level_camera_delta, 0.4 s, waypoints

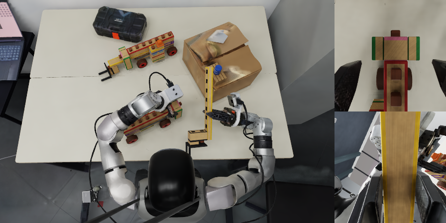R 134 793 262, -95 -29 10, -20 83 51, 31. L 5 887 326, 45 86 22, 44 0 -90, 81. Camera 1034, -1 95 32, 100 1 0

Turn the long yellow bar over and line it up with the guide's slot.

R500500500500500500469 L518534509500500500501
